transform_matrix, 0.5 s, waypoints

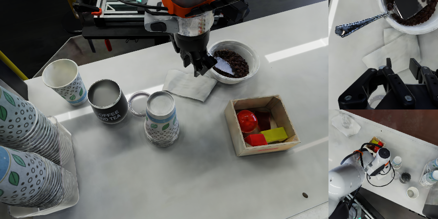R 391 89 88, -10 12 -99, 78 63 -1, 35. Camera 745 21 532, -46 -1 -89, 0 100 -2
matrix: -0.619 0.778 -0.105 0.391 0.769 0.628 0.122 0.089 0.161 -0.005 -0.987 0.088; gripper: 0.035

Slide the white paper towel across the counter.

matrix: -0.586 0.804 -0.099 0.400 0.792 0.595 0.139 0.090 0.171 0.003 -0.985 0.065
